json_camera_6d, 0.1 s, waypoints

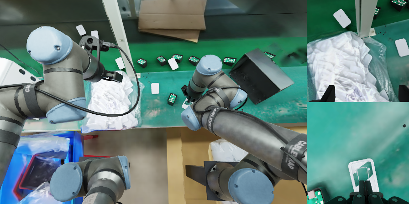R 193 -8 773, 3 38 92, 72 64 -28, 3. L -183 -97 593, 10 4 99, 98 18 -10, 88. Camera 765, -2 -37 -93
{"right": {"position": [0.193, -0.008, 0.773], "rotation": [0.697, -0.670, 0.256, 0.717, 0.638, -0.282], "gripper": 0.003}, "left": {"position": [-0.183, -0.097, 0.593], "rotation": [0.180, -0.983, 0.019, 0.979, 0.178, -0.101], "gripper": 0.088}}

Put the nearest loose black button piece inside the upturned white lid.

{"right": {"position": [0.196, -0.002, 0.788], "rotation": [0.699, -0.668, 0.256, 0.715, 0.640, -0.282], "gripper": 0.000}, "left": {"position": [-0.184, -0.096, 0.594], "rotation": [0.183, -0.983, 0.023, 0.979, 0.180, -0.098], "gripper": 0.088}}
